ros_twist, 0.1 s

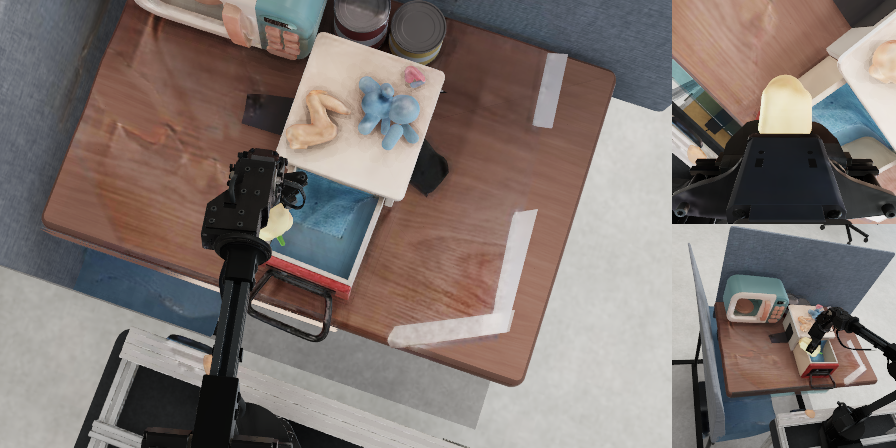R 245 63 128, -1 1 -100, 79 -62 -1, 35. Camera 108 -65 1161, 14 5 -99, 35 -94 0

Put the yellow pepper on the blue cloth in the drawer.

twist: {linear: {x: 0.047, y: -0.173, z: -0.006}, angular: {x: 0.03, y: -0.01, z: -0.29}}
gripper: {position: 0.000}
